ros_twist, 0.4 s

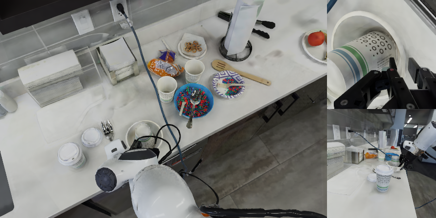R 481 191 47, 49 -18 -85, -80 29 -52, 26. Camera 169 91 1052, 45 0 -89, -1 -100 0

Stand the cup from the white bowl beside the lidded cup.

twist: {linear: {x: -0.028, y: 0.011, z: 0.074}, angular: {x: -0.43, y: -0.12, z: 0.32}}
gripper: {position: 0.066}
